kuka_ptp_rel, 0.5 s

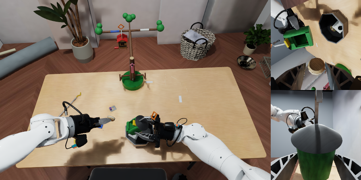R joints -62 -48 29 -76 66 -34 65, 362 -14 191, 4 96 26, 100 -4 -2, 56. L joints 45 -3 -22 -125 53 -23 -1, 377 110 229, 40 -77 -50, 22 61 -76, 33. Camera 5 -15 974, 57 1 -82, 1 -100 -1

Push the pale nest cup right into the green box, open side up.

R: GRIP(15.5)
L: PTP_REL {A1 0.81, A2 -2.11, A3 0.92, A4 3.12, A5 22.78, A6 4.33, A7 16.15}
L: GRIP(0.0)
